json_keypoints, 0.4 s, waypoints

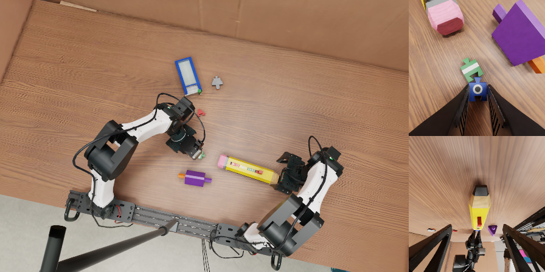R 238 -310 87, 4 47 -88, -100 10 0, 85. L 269 6 16, -27 -43 -87, -86 51 2, 28. Camera 55 -100 1172, 23 5 -97, 21 -98 0
{"right": {"points": [232.7, -366.9, 192.6, 290.1, -315.1, 86.8, 185.6, -305.0, 87.2]}, "left": {"points": [300.6, 57.3, 119.5, 247.9, 18.5, 16.1, 289.4, -5.9, 15.3]}}

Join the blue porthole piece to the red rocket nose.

{"right": {"points": [231.5, -367.8, 192.2, 289.7, -314.9, 87.4, 185.3, -304.3, 87.4]}, "left": {"points": [290.1, 40.2, 141.8, 246.5, -3.0, 36.6, 282.3, -24.2, 38.7]}}
